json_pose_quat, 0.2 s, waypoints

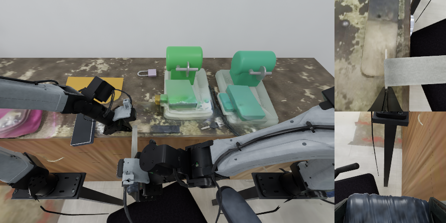R 9 109 62, -3 77 -64, 99 9 7, 77. L 200 158 25, -2 -59 -80, -99 -8 9, 1. Camera -80 6 535, 58 0 -81, 0 -100 0
{"right": {"position": [0.009, 0.109, 0.062], "rotation": [0.292, -0.600, -0.679, -0.307], "gripper": 0.077}, "left": {"position": [0.200, 0.158, 0.025], "rotation": [0.241, 0.707, -0.634, 0.200], "gripper": 0.001}}

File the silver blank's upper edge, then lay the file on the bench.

{"right": {"position": [0.013, 0.107, 0.052], "rotation": [0.283, -0.609, -0.678, -0.298], "gripper": 0.060}, "left": {"position": [0.204, 0.164, 0.016], "rotation": [0.217, 0.723, -0.629, 0.186], "gripper": 0.000}}
